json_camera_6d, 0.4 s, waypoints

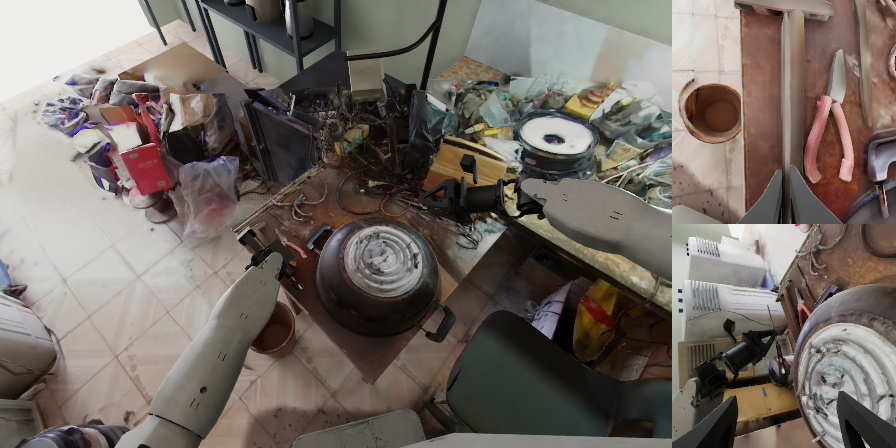R 211 -46 760, -84 5 54, 53 34 78, 60. L -174 97 920, -13 3 99, 71 -69 12, 5. Base. Head -12 58. Camera 915, -2 -53 -85
{"right": {"position": [0.211, -0.046, 0.760], "rotation": [0.141, -0.941, 0.309, 0.527, 0.336, 0.781], "gripper": 0.060}, "left": {"position": [-0.174, 0.097, 0.920], "rotation": [-0.689, -0.721, -0.072, 0.712, -0.692, 0.116], "gripper": 0.005}, "base": [0.000, 0.000, 0.000], "head": [-0.211, 1.011]}

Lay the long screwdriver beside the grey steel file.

{"right": {"position": [0.217, -0.044, 0.759], "rotation": [0.137, -0.945, 0.298, 0.549, 0.323, 0.771], "gripper": 0.060}, "left": {"position": [-0.175, 0.110, 0.934], "rotation": [-0.680, -0.728, -0.084, 0.707, -0.682, 0.189], "gripper": 0.000}, "base": [0.000, 0.000, -0.001], "head": [-0.211, 1.011]}
